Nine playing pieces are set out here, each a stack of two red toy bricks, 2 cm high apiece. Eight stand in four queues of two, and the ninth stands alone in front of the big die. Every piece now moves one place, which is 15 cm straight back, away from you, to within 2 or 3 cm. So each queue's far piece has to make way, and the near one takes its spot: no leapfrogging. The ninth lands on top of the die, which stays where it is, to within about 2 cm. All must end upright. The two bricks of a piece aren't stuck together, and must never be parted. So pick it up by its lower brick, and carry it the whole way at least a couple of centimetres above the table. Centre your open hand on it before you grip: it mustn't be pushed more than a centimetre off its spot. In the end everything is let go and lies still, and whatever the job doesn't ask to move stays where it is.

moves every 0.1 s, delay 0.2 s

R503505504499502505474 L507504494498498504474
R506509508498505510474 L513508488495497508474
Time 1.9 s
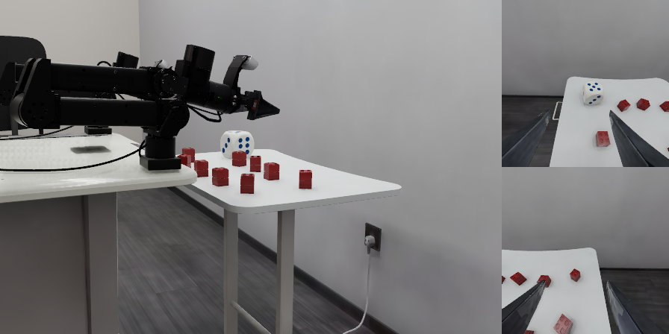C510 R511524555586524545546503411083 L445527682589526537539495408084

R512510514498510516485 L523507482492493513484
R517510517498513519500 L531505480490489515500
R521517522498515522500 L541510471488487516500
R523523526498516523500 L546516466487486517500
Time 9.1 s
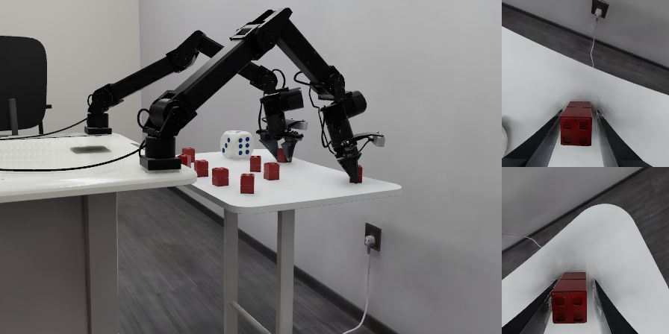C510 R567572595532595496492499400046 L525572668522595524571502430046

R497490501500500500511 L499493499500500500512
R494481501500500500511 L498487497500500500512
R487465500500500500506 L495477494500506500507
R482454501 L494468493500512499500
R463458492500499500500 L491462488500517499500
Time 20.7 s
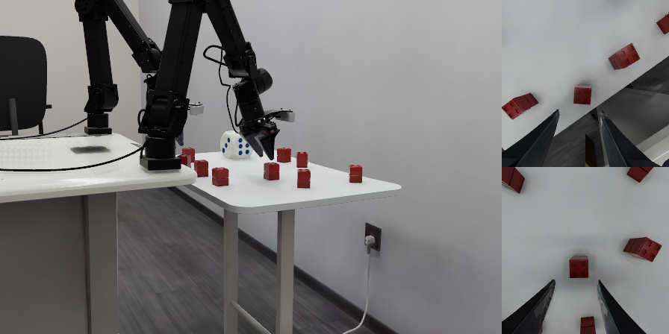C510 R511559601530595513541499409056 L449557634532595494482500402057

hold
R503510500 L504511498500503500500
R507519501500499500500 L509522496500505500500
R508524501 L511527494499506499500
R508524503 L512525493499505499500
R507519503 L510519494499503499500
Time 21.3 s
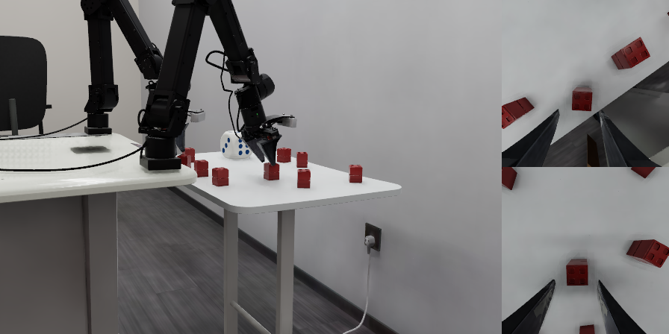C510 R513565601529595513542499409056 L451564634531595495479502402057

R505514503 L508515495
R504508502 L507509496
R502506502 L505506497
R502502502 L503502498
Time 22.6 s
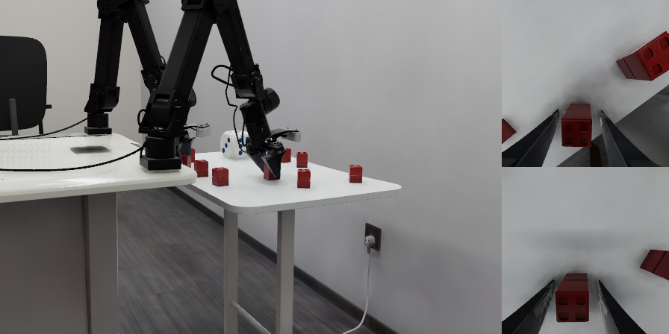C510 R515572602530595513542499409056 L454572632532595493476501403057

R500500500500500500480 L500500500500500500479
R500500500500500500493 L500500500500500500493
R500500500500500500493 L500500500500500500493
R500500500500500500493 L500500500500500500494
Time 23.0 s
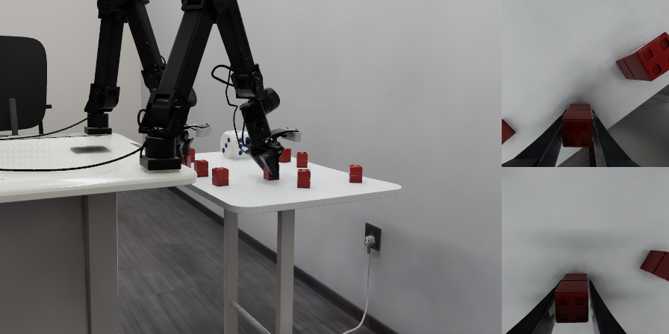C510 R515572602529595513543499410031 L454572632531595493476500403031

R500495500 L500494500500500500504
R500490499 L500489500
R502478501 L503479502
R505470503 L506472504
R523475511 L524478512
R538486516 L538488520
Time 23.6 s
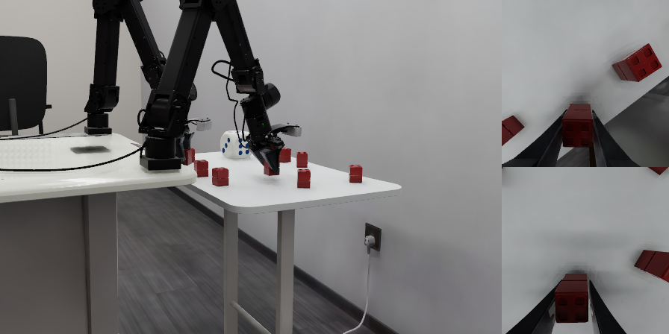C510 R516565603530594514543500410031 L456564633533594493477500403031

R549495520 L550497526
R549500522 L553499527
R548502523 L553501526
R547503522 L550502524
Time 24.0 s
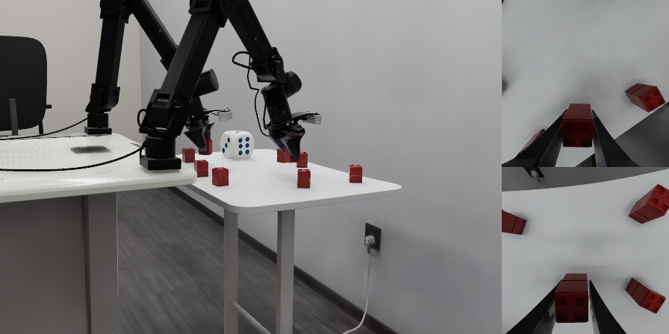C510 R534561612530594514542500409031 L474561642532594493478500402031

R531514514 L534513516
R517523507 L520523509
R504524501 L507524503
R501517502 L505517499
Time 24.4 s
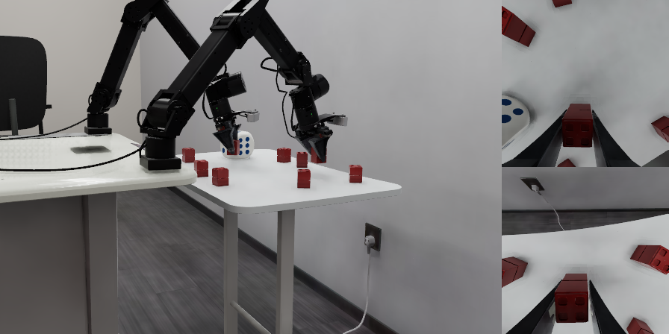C510 R548566619530595513542499409031 L489566650530595494478501402031

R501508503 L504509499
R501507501 L502507499
R500504500 L501503499
hold
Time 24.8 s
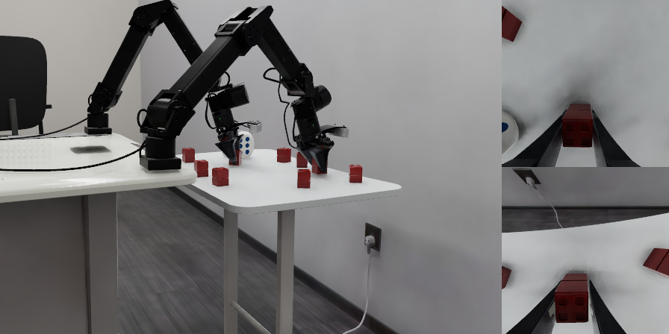C510 R548571619529595513542500409031 L490571650531595493477500403031

hold
hold
hold
hold
hold
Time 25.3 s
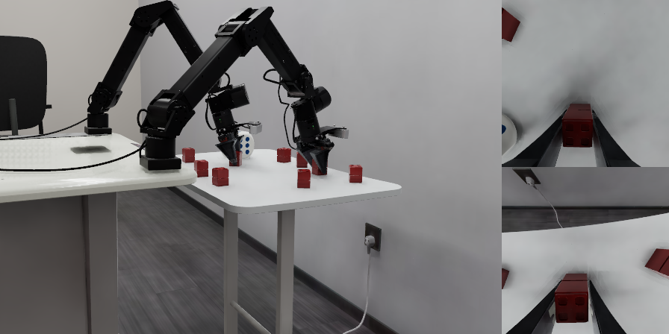C510 R548571619529595513543500409031 L490571650531595493477500403031

R500500500500500500516 L500500499500500500516
R500500500500500500516 L500500499500500500516
R500500500500500500511 L500500500500500500511
R500500500
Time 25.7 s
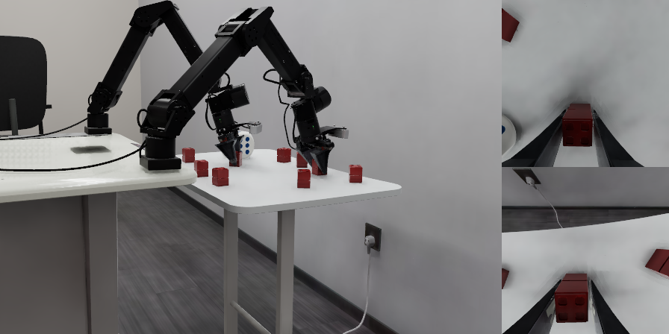C510 R548571619529595513543500410044 L490571650531595492477500403044

hold
hold
hold
R497491499500500500511 L498495501500500500512
R494482497500500500511 L496489501500500500512
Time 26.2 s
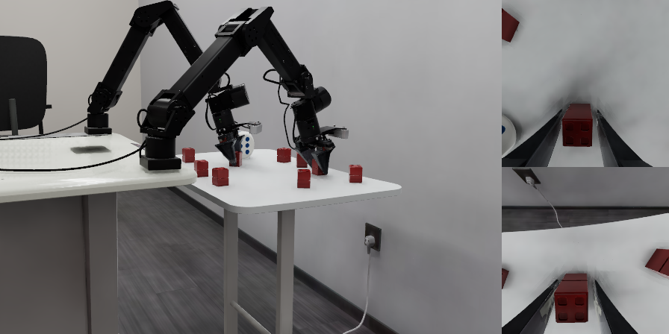C510 R548571619529595513543500410046 L490571650531595492477500403046

R488465494500499500506 L493479502500495500507
R484452494 L491471503500490499500
R467455485500498499500 L485467506501486500500
R452464475 L479465507501484501500
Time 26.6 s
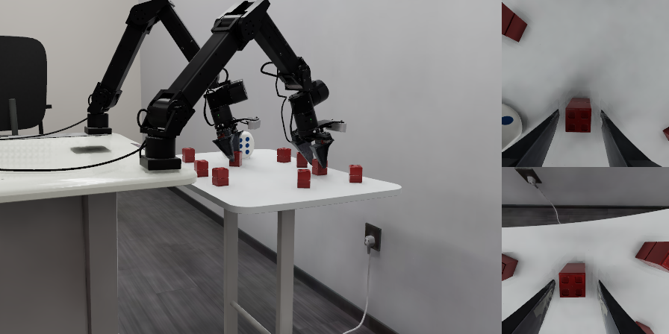C510 R544562617529595514544500410056 L488565651532595494481500402057

R443480469500499500500 L470471511501484501500
R443489469501499499500 L464478514501484501500
R443495468 L460488515501484501500
R443496469501500498500 L460493516501484501500
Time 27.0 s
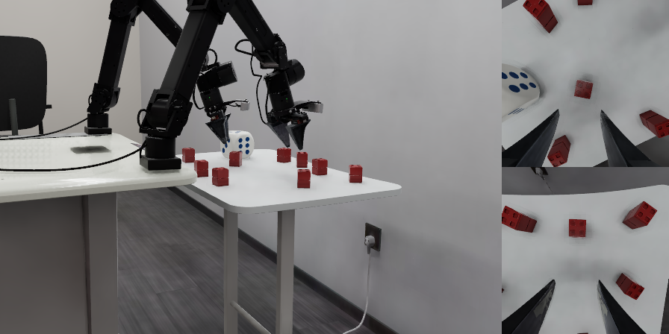C510 R526553607527595513547499412056 L480555652533594498497499400057

R444496469502500498500 L459498516501484500500
R444497469502500498500 L460499516501484500500
R443498468501500498500 L461502518501484500500
R443500468 L461503518501484500500
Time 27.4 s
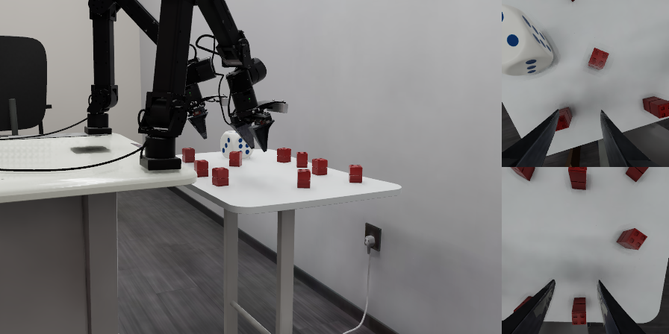C510 R500552592527595515550499413056 L462553657532595505517500401057

R452505471500501499500 L468509516501485500500
R462511475 L477513514501485500500
R481513485500502499500 L490512511501489499500
R495513495 L499508507501492499500
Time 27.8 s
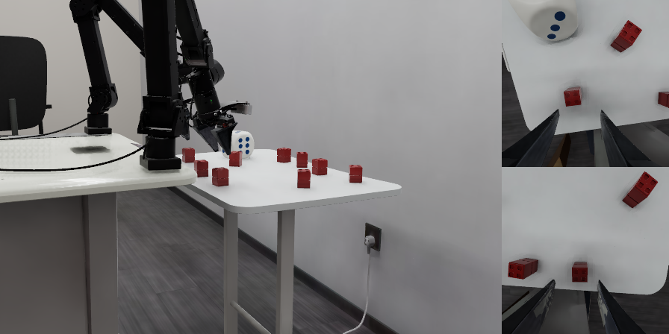C510 R480554581527595516553499415056 L449556662529595510534500406057

R502506501 L503503505502496499500
R502502501 L501501504502497499500
R502500500 L500499503
R502500499 L500499503
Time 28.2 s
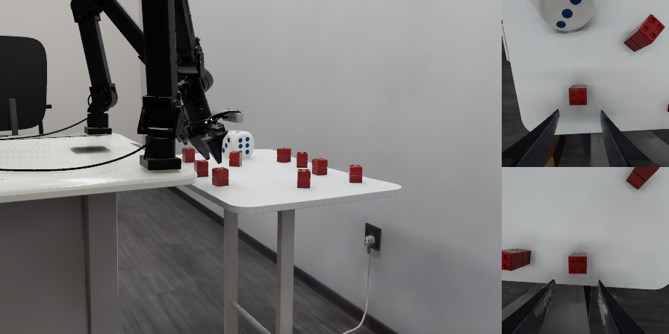C510 R478558580527595517552500414056 L449558663530595512539500408057

R502500498 L501499503
R502500498 L500499503
R502500499 L500499502
hold
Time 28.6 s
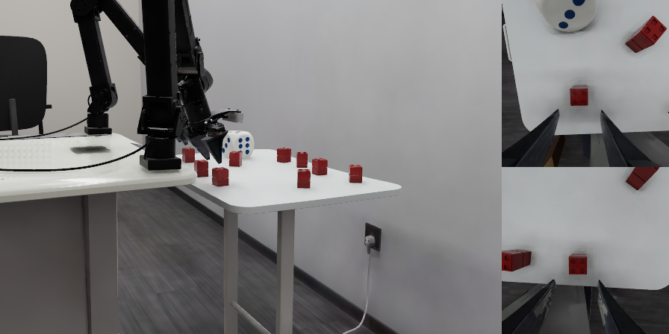C510 R478558580528595517551500414056 L449558663530595513540500409057

hold
hold
R503510502 L504510502
R507521505 L507520504500498501500
R508526507 L509526504
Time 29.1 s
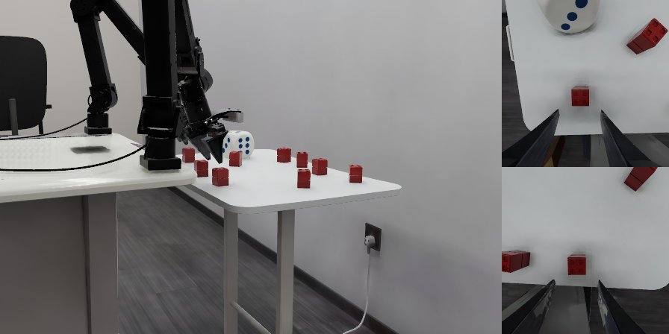C510 R479559580529594516551499414056 L449559664530594514541501409057

R508525509 L511524504
R506520509 L509519503
R505516507 L508515502
R503510506 L505510500
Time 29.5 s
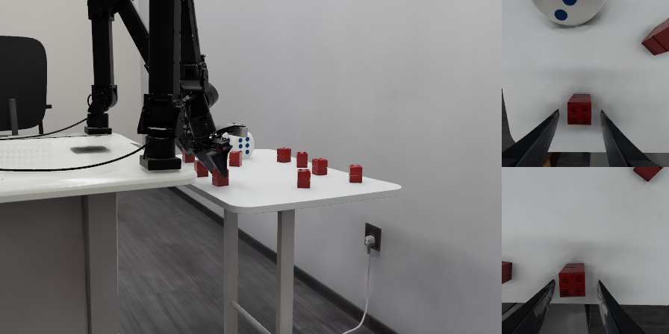C510 R482569582529594515550498413056 L452568665528595515543502410057

R501507503 L503507500
R499503502 L502504499
R499502501 L501502499
R498501501
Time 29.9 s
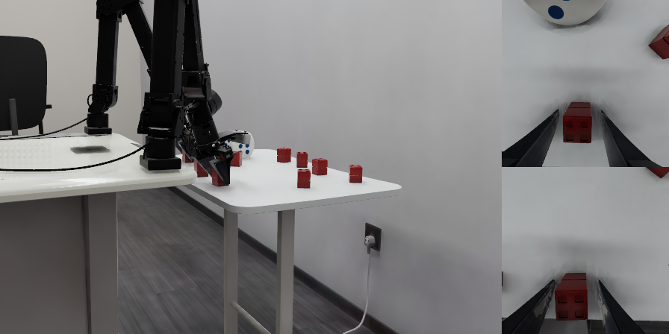C510 R483571583530594516550499413056 L453571666529594515543501410057

R498501501
R498501501
hold
hold
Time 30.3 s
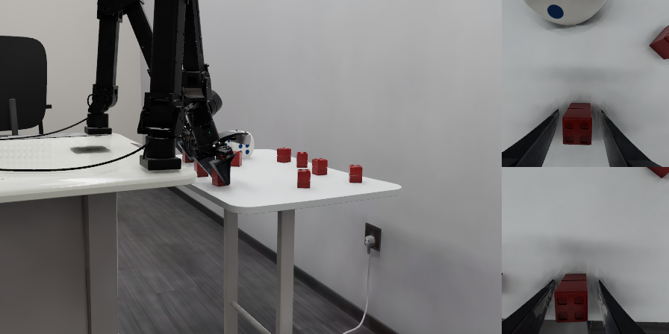C510 R483572583529594516550499413056 L453571666529595515543501410057

hold
R500500500500499500467 L500500499500500499467
R500500500500499500467 L500500500500500500467
R500500500500499500480 L500500500500500500479
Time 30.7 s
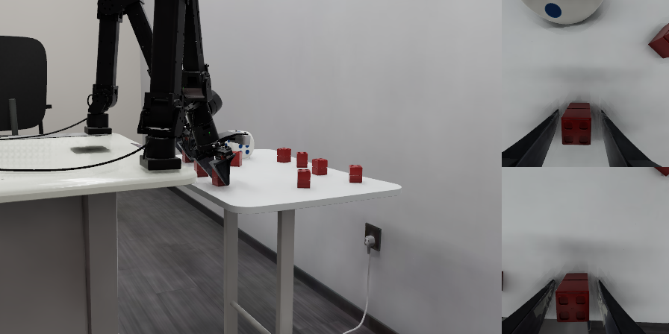C510 R483572583529594516551499414044 L453571666529595515542501409045

R500500500500500500493 L499500500500500500493
R500500500500500500493 L499500500500500500494
R500500500500500500493 L499500500500500500494
R500495500 L500495500500500500504
R500491500 L500489500
R501482500 L500478500
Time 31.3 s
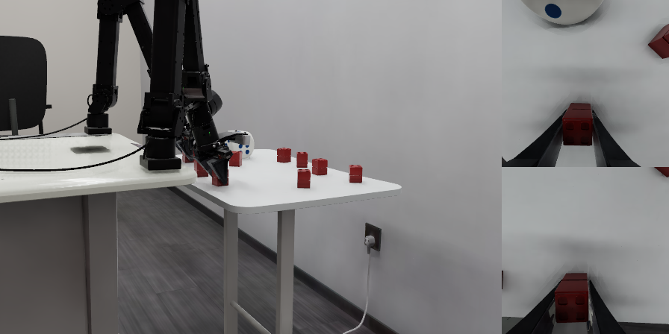C510 R483571583529594516552499414031 L453571666529595515542501409031

R501476500 L500470500
R514478506 L506461504500499501490
R527483512 L511455508500499502504
R537490518 L523455515
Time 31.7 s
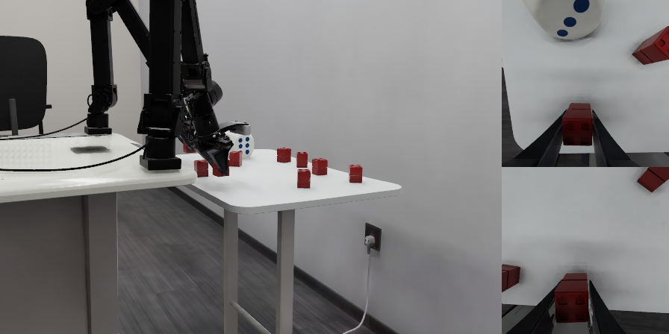C510 R484564584529594517551500414031 L455560666530594515543500410031

R540496521 L530458519
R544500522 L542471525
R547499525 L550482529
R543503523 L551495530
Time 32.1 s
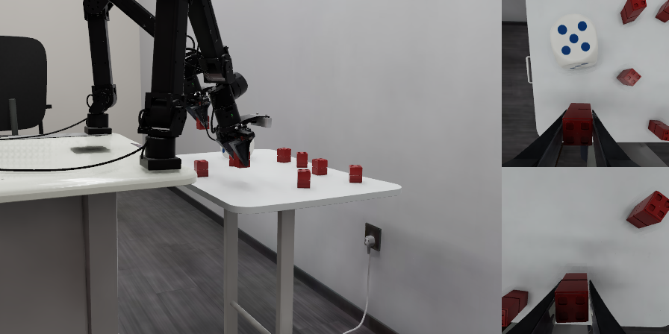C510 R500562593529594516550500413031 L468543674530594515544500410031

R538506521 L548500527
R523515512 L535511519
R511521507 L525518513
R503520503 L513519506
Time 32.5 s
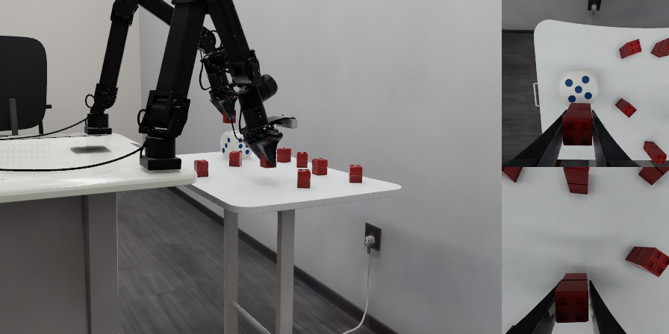C510 R515565600529594516551500414031 L486544684528595515544501410031

R502514503 L508515503
R501507503 L504508501
R501504502 L502506501
R501502502 L502502501
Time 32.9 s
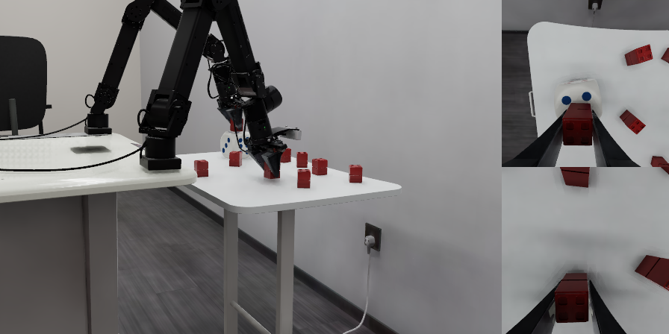C510 R515571601528595516551499414031 L489551686528595515543501410031

L502501501
hold
hold
hold
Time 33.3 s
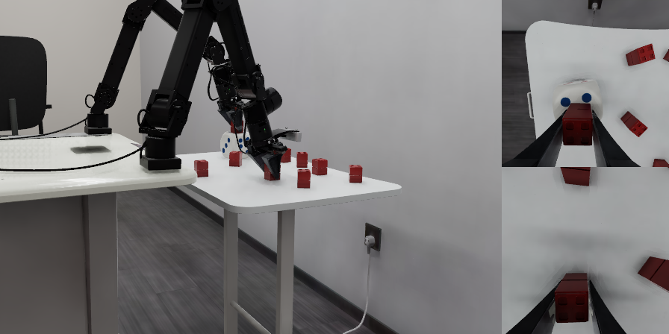C510 R515572601528595516551499414031 L489551686528595515543501410031

hold
hold
R500500500500500500516 L500500500500500500516
R500500500500500500516 L500500500500500500516
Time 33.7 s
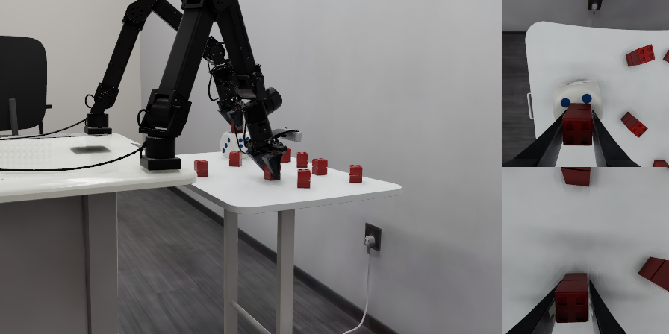C510 R515572601528595516551500414031 L489551686528595515543501410031

R500500500500500500511 L500500500500500500511
hold
hold
hold
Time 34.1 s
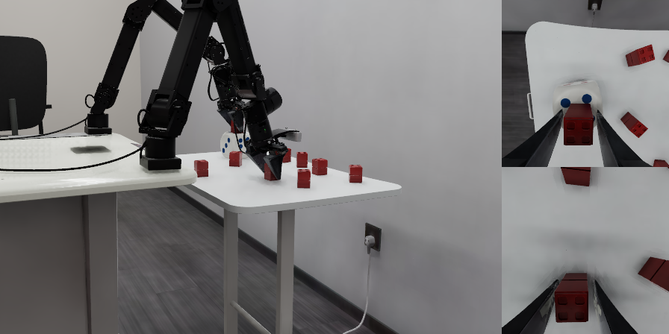C510 R515572601528595516551500414046 L489551686528595515543501410046

hold
R497490499500500500511 L498495499500500500537
R494481497500500500511 L496489498500500500537
R488466494500502500506 L493480497500501500524
R482458491499504500500 L491472496500502499506
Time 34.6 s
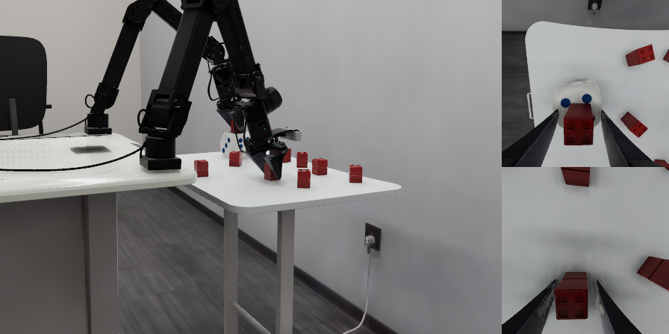C510 R515569601528594517552500414056 L489550686528595515543501410077

R463461495499506500500 L488465495500503500500
R446468500498507501500 L485461495500503500500
R433484507498507501500 L479462499500503500500
R433495508498508500500 L475464502500503501500
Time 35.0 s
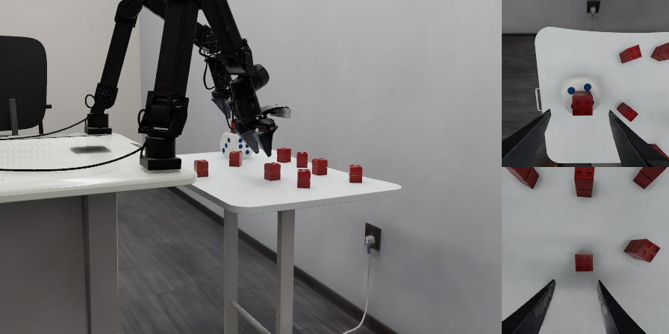C510 R502554601529594517549500413056 L485539685529594514541501409082

R433500511499509499500 L471467507500503501500
R435501512500509499500 L470470508500503501500
R446506511500509499500 L473475508499503501500
R458511509500509499500 L476481507499503501500
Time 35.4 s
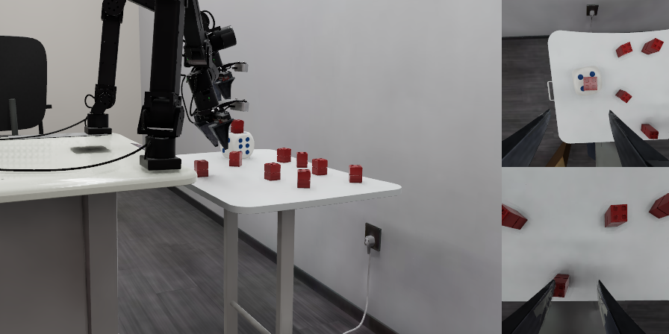C510 R474553606529595514545499411056 L476526687531594514538501408082

R480513505499508498500 L483487504
R495513503500506498500 L489491502
R504507500500504498500 L494496500
R504502500 L497498499
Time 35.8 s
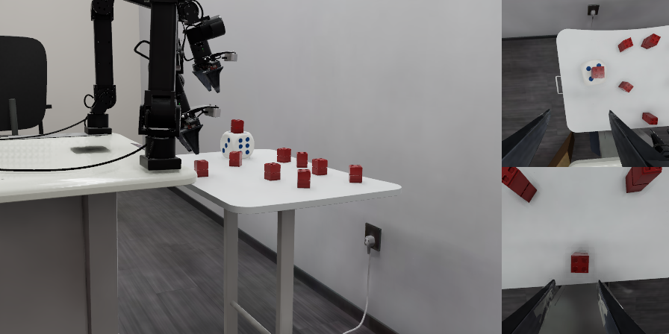C510 R463558609530595511538499408056 L470520689530595512536500407082

R503499499 L498499499
R503499498 L498499499
R503499498 L498499499
R503499498 L499499498
R502499498
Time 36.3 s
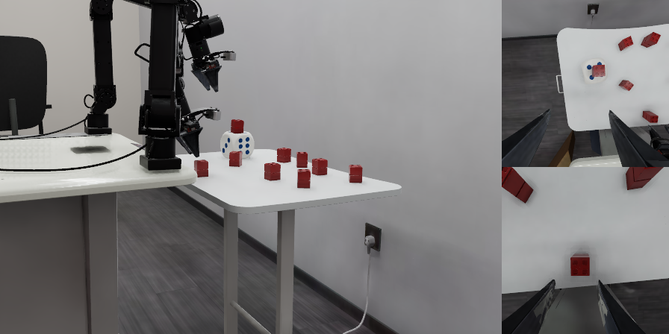C510 R463559610530595511537499407056 L469520689530595512536500407082

R501499498
R501500499
hold
hold
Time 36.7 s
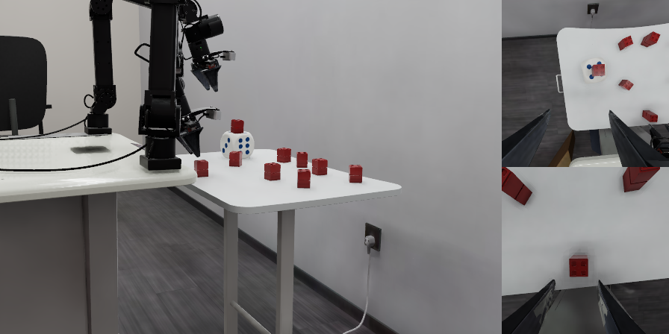C510 R464559609531594511536499407056 L469520689530595512536500407082

hold
R504510501
R507519502
R509526503
R508525505
R506520505
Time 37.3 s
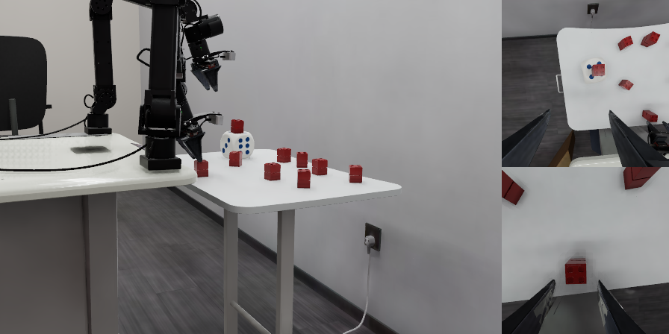C510 R466564609532594510535498406056 L469520689530595512536500407082

R505515504
R503510503
R501508503
R500505502
